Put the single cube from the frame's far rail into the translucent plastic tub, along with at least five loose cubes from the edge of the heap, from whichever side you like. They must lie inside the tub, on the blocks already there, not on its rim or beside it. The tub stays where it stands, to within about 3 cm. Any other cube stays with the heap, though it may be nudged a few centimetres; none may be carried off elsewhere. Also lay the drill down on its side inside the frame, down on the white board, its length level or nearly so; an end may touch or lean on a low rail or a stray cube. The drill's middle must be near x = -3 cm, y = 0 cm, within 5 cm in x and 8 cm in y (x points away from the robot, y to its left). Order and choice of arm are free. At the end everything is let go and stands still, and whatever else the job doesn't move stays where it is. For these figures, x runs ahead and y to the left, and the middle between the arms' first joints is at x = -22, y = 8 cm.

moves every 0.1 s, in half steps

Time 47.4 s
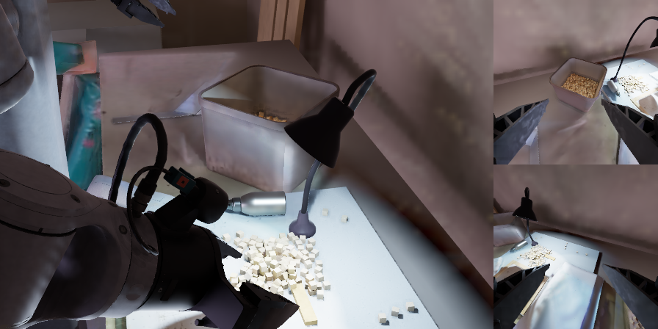C531 R505595356567557548558501418082e385566336 L464597547579560485482498402083e348554516

L506498499e503500505
L526496492496500497500e509500518
L551492481491502495500e521502537
L572494466485502494500e532502555
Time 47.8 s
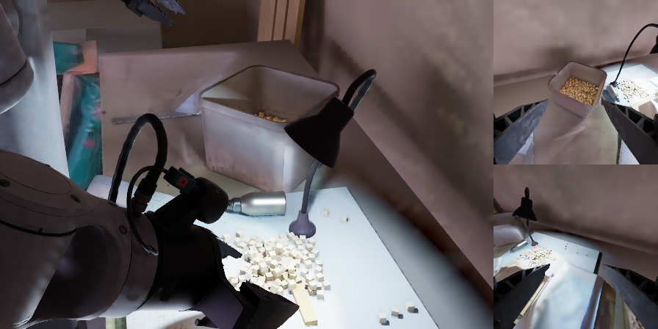C531 R505595356567557548558501418082e385566336 L471596545581557483483494402083e351554521

L587496456480502497500e544502569
L596500440478506501500e559502580
L598506424475508504500e572502584
L594518411474508510500e585500583
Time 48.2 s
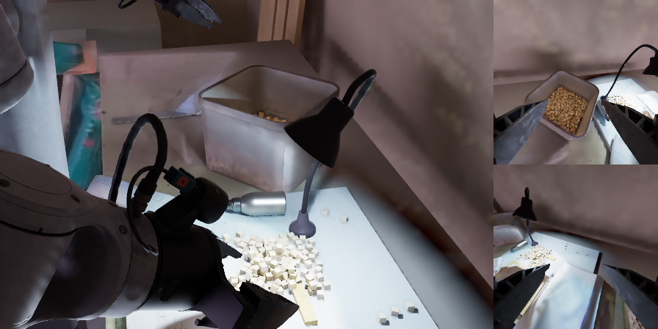C531 R505595356567557548558501418082e385566336 L490597534580554473483477404083e363554536

L584530397477508519500e597498581
L570540383480512525500e606498575
L550546370483516530500e614496566
L530552367487518534500e617496554
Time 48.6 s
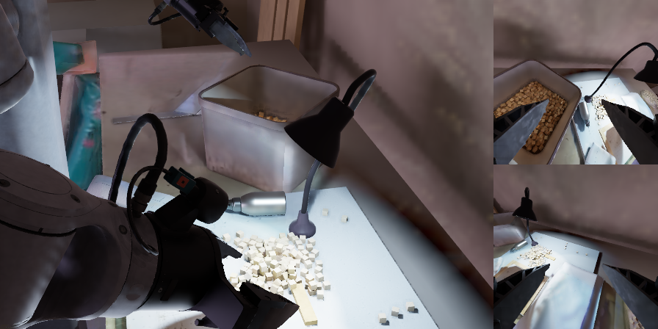C531 R505595356567557548558501418082e385566336 L502605512566563460484461410083e383553549

L508556368492522537500e619494542
L490556377498524538500e615494531
L478552392503522535500e604494520
L469544408504522529500e591496512
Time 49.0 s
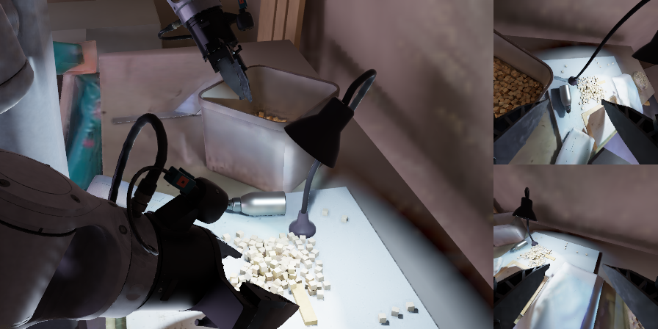C531 R505595356567557548558501418082e385566336 L500616489542577452482455412083e404552555

L467536426504520525500e574494505
L473524449505514519500e557494500
L482514471504510511500e535496499
L492506489501506504500e514498500
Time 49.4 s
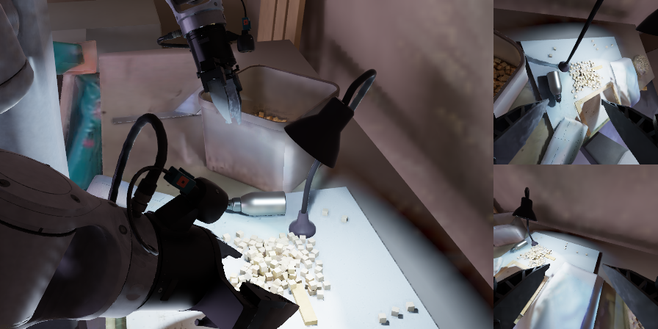C531 R505595356567557548558501418082e385566336 L495620480528582451480455413083e414551556

L499502496
hold
hold
hold
L505504497502498500500e508498499
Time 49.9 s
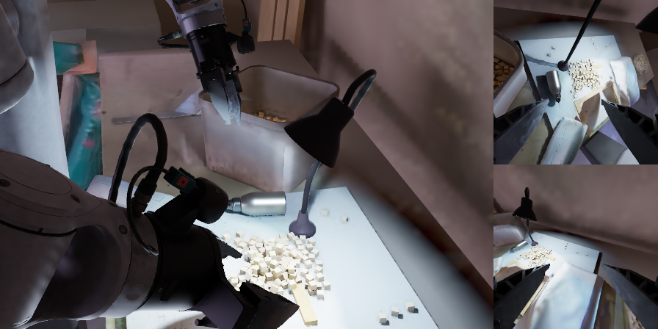C531 R505595356567557548558501418082e385566336 L495621480528583451480455413083e416551556

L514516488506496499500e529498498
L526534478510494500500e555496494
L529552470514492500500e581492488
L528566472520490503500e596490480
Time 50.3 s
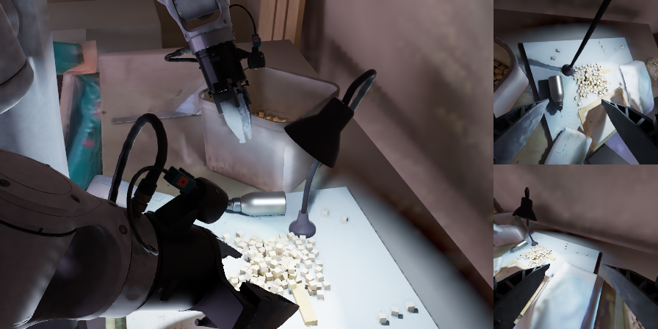C531 R505595356567557548558501418082e385566336 L501628477532586461486463408083e427550554

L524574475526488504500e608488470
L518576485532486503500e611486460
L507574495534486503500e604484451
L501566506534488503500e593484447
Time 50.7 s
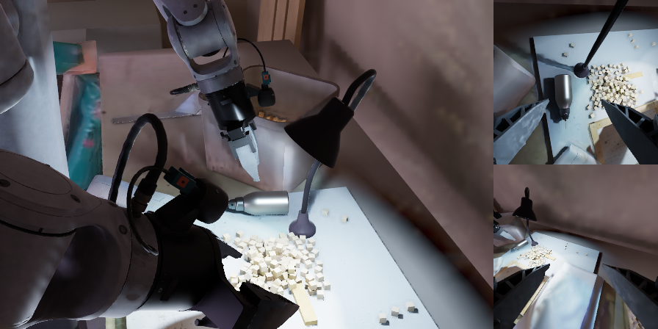C531 R505595356567557548558501418082e385566336 L505643476534593484498484401083e447548547

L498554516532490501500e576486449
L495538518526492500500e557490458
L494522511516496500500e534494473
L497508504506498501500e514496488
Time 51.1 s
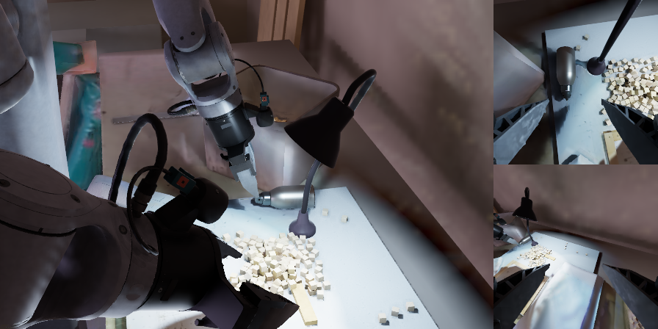C531 R505595356567557548558501418082e385566336 L504650478534594500503499400083e457546539

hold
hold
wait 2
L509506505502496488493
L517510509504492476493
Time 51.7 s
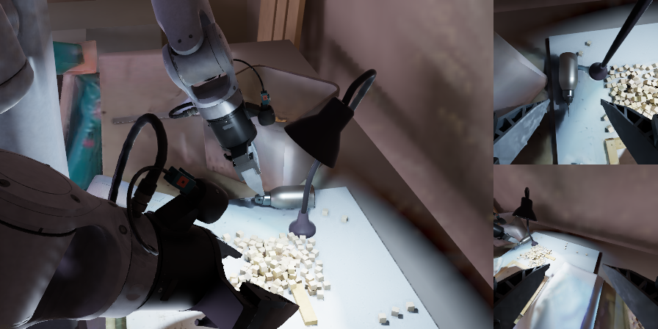C531 R505595356567557548558501418082e385566336 L507650480541591503506500400078e458546539

L507518507504492476489
L505520505504492476493
L507520505504492476489
L508520503504492476492
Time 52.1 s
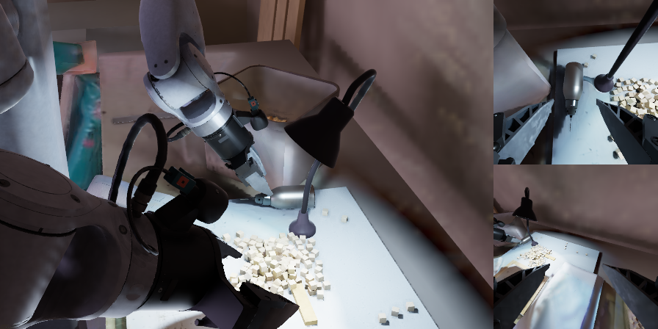C531 R505595356567557548558501418082e385566336 L511652481558581509513501401065e460552537

L507520505504492476489
L509522507504492476493
L509522507504492476500
L509522505504492476500
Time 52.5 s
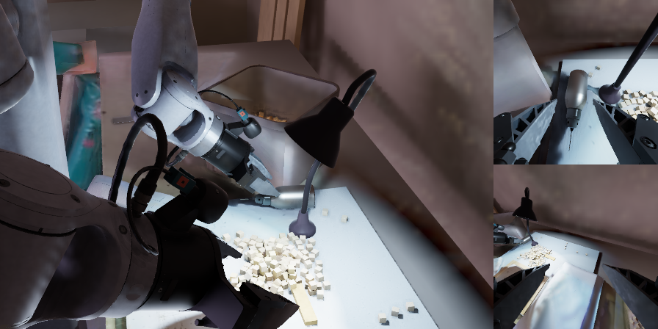C531 R505595356567557548558501418082e385566336 L514655483572568515520500402056e464558533

L510524503502496488500
L512526500
L520518501
L520516499
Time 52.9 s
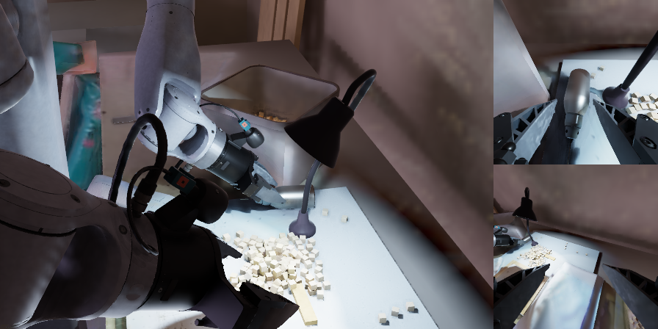C531 R505595356567557548558501418082e385566336 L517659484573566516521501402056e465562531

L518516499
L516514498
L510510498
L506506499
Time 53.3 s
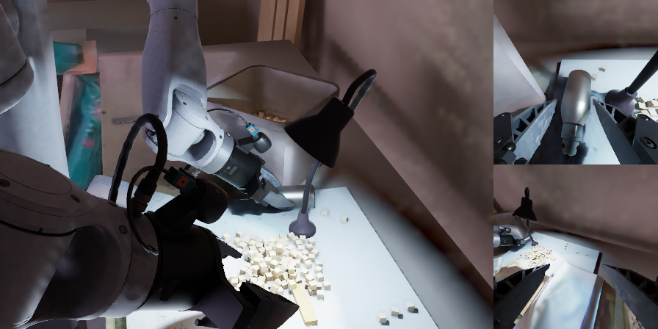C531 R505595356567557548558501418082e385566336 L520661484574566516521501402056e466563530

L503504496498500500460
L503502496498500500460
L500500498500500500460
L500500498500500500460
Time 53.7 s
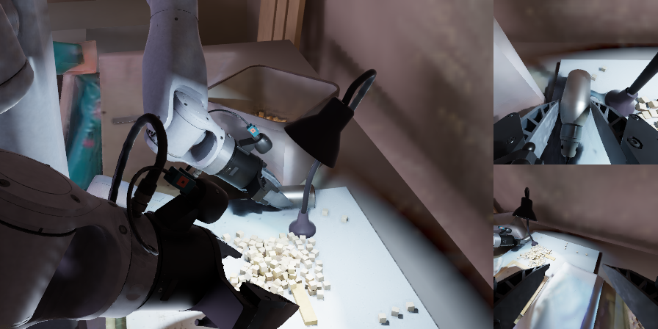C531 R505595356567557548558501418082e385566336 L521662484574566516521500402044e466563530

L500500498500500500460
L496488497
L492474497
L473450490
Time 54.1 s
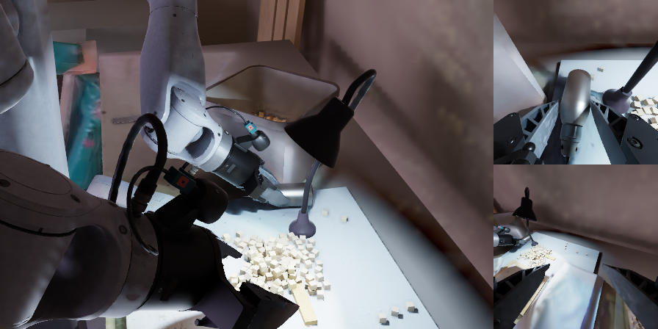C531 R505595356567557548558501418082e385566336 L519659483573566516521501402044e466562531

L457434488
L447430476
L446432470
L451436462
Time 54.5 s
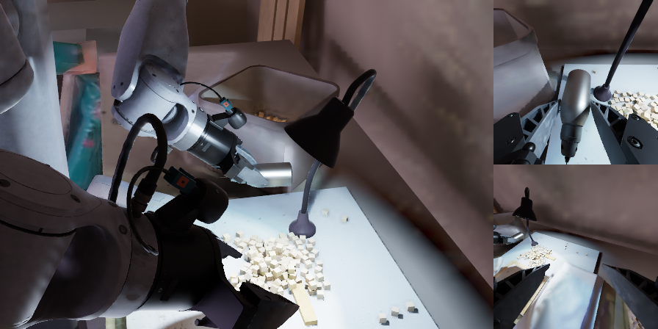C531 R505595356567557548558501418082e385566336 L508646480573566517522501402044e466555531

L458438455
L480460469e517476478
L496484483e510484487
L502496498
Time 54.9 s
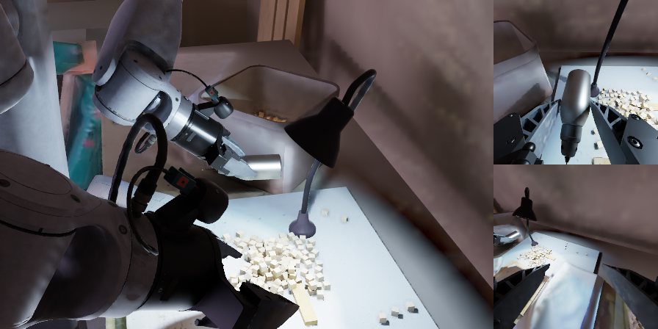C531 R505595356567557548558501418082e385566336 L504640475573566516521500402044e468552528

hold
hold
L504498486498506498490e503498494
L509502455499522496490e515494480
L509508412497544491490e531490458
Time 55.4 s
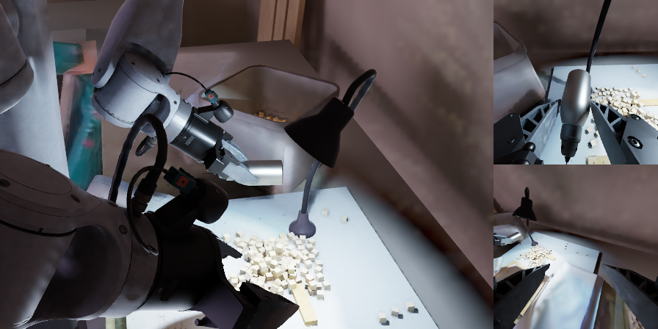C531 R505595356567557548558501418082e385566336 L505640471575565510515499401044e469552527

L501514375498564490490e540484435
L478522353499578492490e545480418
L450530349501588492490e544478406
L422538361505594495490e537476398
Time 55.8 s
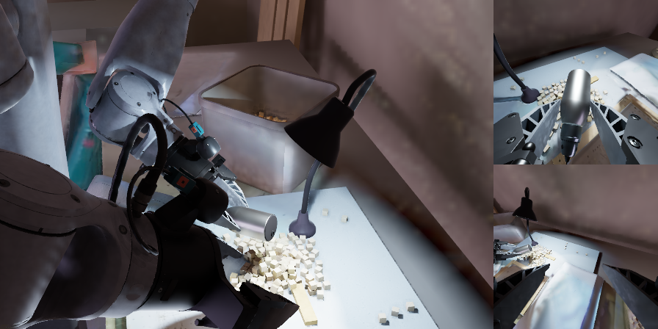C531 R505595356567557548558501418082e385566336 L498645438570560461454497411044e478548510

L400548386508592499490e530476397
L393548417510586503490e521478402
L396546450512574504490e513482413
L418538478512556502490e506488432
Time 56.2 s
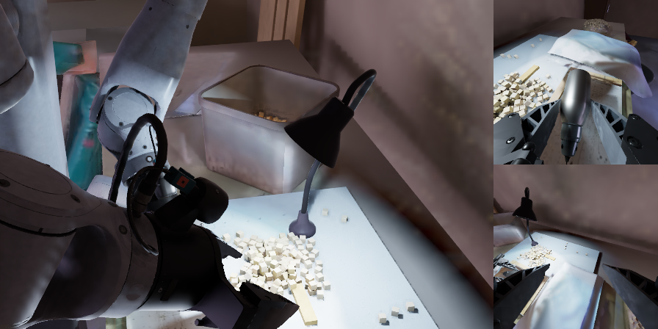C531 R505595356567557548558501418082e385566336 L477654422538564433413500451044e483544492

L449526492508534503490e502494458
L484510500502514500490e500496484
hold
hold
